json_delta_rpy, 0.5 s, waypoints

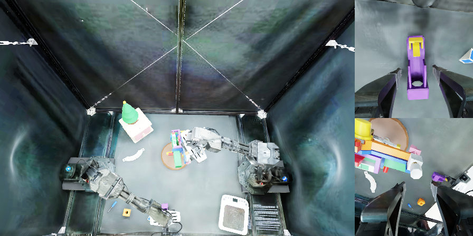R 44 -56 333, -5 3 -100, -86 -50 3, 35. L -214 58 33, 6 1 -100, -12 99 0, 46. Camera -217 19 1256, 44 -1 -90, 1 -100 2

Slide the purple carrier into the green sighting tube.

{"right": {"position": {"x": -0.3, "y": 0.0, "z": -0.1}, "grip": 0.57}, "left": {"position": {"x": 2.9, "y": 0.3, "z": -14.1}, "rotation": {"roll": 0.0, "pitch": -0.1, "yaw": 0.2}}}
